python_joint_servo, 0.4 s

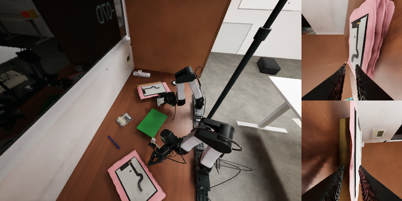R joints 11 120 18 79 47 -67, 351 -305 54, 76 -60 -26, 14 -25 96, 32. L joints -20 94 17 38 -62 53, 303 293 91, 65 70 -31, -19 -25 -95, 20. Camera 257 492 835, 15 -67 -73, -98 -21 0
right.servo_j([0.188, 2.098, 0.319, 1.383, 0.824, -1.168])
right.gripper.move(0.032)
left.servo_j([-0.354, 1.643, 0.293, 0.667, -1.075, 0.930])
left.gripper.move(0.020)

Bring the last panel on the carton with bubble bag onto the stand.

right.servo_j([0.089, 2.117, 0.353, 1.401, 0.725, -1.223])
